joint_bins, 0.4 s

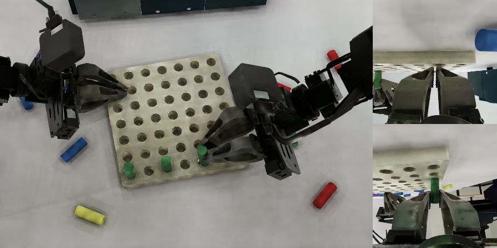R joints 15 34 36 79 56 -152, 261 -25 46, -20 79 -58, -98 -19 8, 12. L joints -1 39 34 -92 55 159, 361 106 27, 17 -82 -55, 98 20 0, 2. Camera -1 5 702, 42 0 -91, 0 -100 0

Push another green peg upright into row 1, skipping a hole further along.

130 129 126 129 127 129 0 128 128 128 128 128 127 7
